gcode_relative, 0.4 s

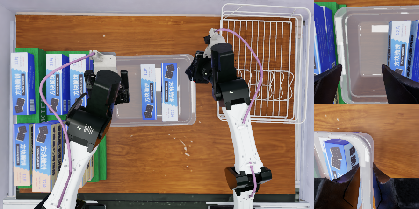R 562 -110 109, 44 40 -81, 3 -90 -43, 17. L 497 150 197, 57 2 -82, 1 -100 -2, 68. Camera 452 8 971, -2 0 -100, 2 -100 0

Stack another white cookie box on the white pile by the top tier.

T1 G91 G1 X0.0 Y0.0 Z0.0 A0.0 B0.0 C0.0 S0.0
T2 G91 G1 X-8.0 Y-52.7 Z-13.7 A0.0 B-3.9 C-0.4 S68.0
